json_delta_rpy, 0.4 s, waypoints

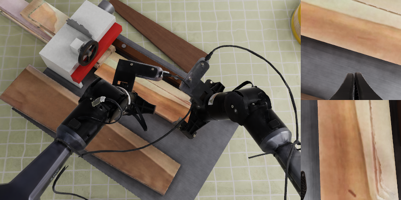R 362 -80 144, 25 39 -89, 82 -58 -3, 92. L 374 62 167, 33 -14 -94, -29 -96 4, 0. Camera 88 11 934, 36 0 -93, 0 -100 0

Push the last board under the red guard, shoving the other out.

{"right": {"position": {"x": -23.4, "y": -36.8, "z": -3.1}, "rotation": {"roll": -4.8, "pitch": 2.4, "yaw": 0.8}, "grip": 0.93}, "left": {"position": {"x": -12.6, "y": -34.2, "z": -42.7}, "rotation": {"roll": 2.1, "pitch": 4.5, "yaw": 1.4}}}
